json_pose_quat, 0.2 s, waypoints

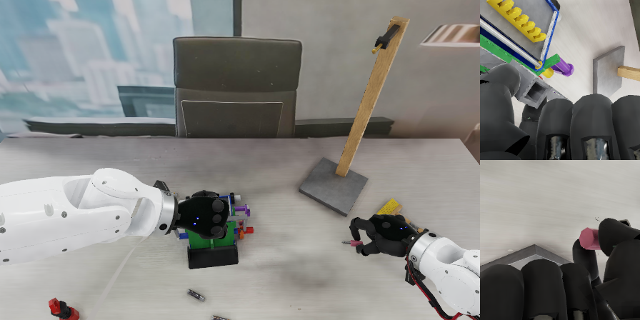R 425 -300 52, 1 64 -77, -99 12 9, 11, tips -11 -137 188, -4 -153 186, -19 -117 104, -8 -115 99, 5 -116 88. L 441 44 130, 43 5 -90, 11 -99 -1, 16, tips -12 142 197, -10 162 189, -13 122 113, 1 121 103, 13 122 90. Camera 90 -16 695, 69 -1 -73, -2 -100 0
{"right": {"position": [0.425, -0.300, 0.052], "rotation": [0.224, -0.614, 0.712, 0.256], "gripper": 0.011, "thumb": [-0.011, -0.137, 0.188], "index": [-0.004, -0.153, 0.186], "middle": [-0.019, -0.117, 0.104], "ring": [-0.008, -0.115, 0.099], "little": [0.005, -0.116, 0.088]}, "left": {"position": [0.441, 0.044, 0.130], "rotation": [0.015, -0.974, -0.052, -0.221], "gripper": 0.016, "thumb": [-0.012, 0.142, 0.197], "index": [-0.010, 0.162, 0.189], "middle": [-0.013, 0.122, 0.113], "ring": [0.001, 0.121, 0.103], "little": [0.013, 0.122, 0.090]}}

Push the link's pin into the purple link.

{"right": {"position": [0.441, -0.262, 0.054], "rotation": [0.219, -0.623, 0.702, 0.266], "gripper": 0.000, "ring": [-0.009, -0.115, 0.098]}, "left": {"position": [0.428, 0.042, 0.125], "rotation": [0.014, -0.964, -0.052, -0.259], "gripper": 0.000, "thumb": [-0.013, 0.143, 0.197]}}
